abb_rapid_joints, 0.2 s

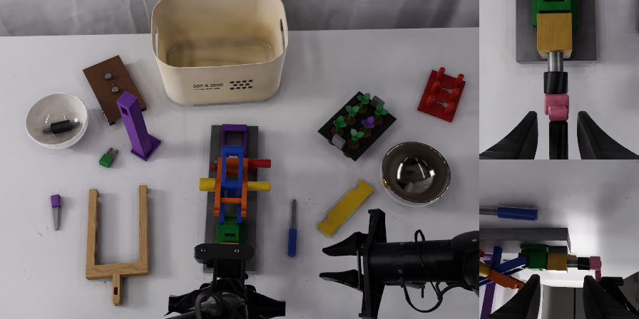R joints -15 90 -33 68 58 45, 249 -156 102, 19 76 -62, -98 21 -4, 33. L joints -71 99 -61 28 49 -81, 207 6 90, 39 -1 -92, -8 -100 -2, 30. Camera -3 -4 968, 45 -1 -89, -3 -100 0
T_ROB_R: MoveAbsJ [-14.6,90.1,-33.1,68.0,57.8,44.9], vmax, fine, tool0;
T_ROB_R: g_MoveTo 32.6;
T_ROB_L: MoveAbsJ [-70.6,99.1,-61.5,28.4,48.7,-80.7], vmax, fine, tool0;
T_ROB_L: g_MoveTo 29.6;

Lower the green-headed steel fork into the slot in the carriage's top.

T_ROB_R: g_MoveTo 72.6;
T_ROB_L: MoveAbsJ [-71.8,98.1,-61.5,25.5,50.7,-80.4], vmax, fine, tool0;
T_ROB_L: g_MoveTo 29.7;
